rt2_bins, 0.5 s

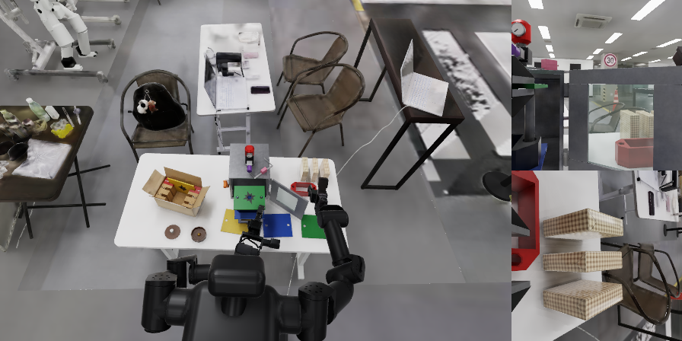R 669 -353 85, 84 0 -55, 0 -100 0, 44. L 471 -64 193, 98 -22 -1, -1 0 -100, 5. Camera -106 -48 1380, 56 2 -83, 6 -100 2

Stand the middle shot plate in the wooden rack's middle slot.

0 128 128 128 128 128 128 147 128 128 141 128 128 128 255
